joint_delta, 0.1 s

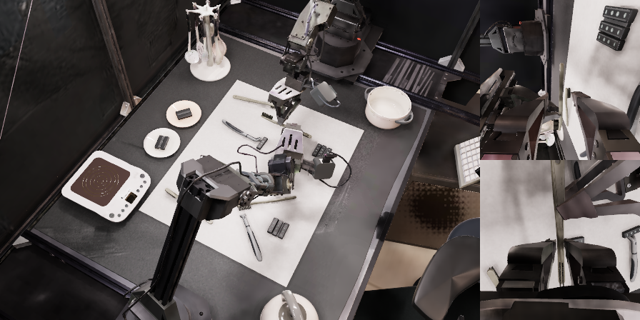R joints -3 -3 38 4 37 -88, 15 -113 78, -4 32 -95, 13 94 31, 8. L joints -12 30 25 -40 -43 111, -26 -98 75, 24 -92 -32, -7 32 -95, 28. Camera -244 589 989, 27 -49 -83, -88 -48 0

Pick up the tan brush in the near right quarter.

R500500500500500500492 L500500500501499500472
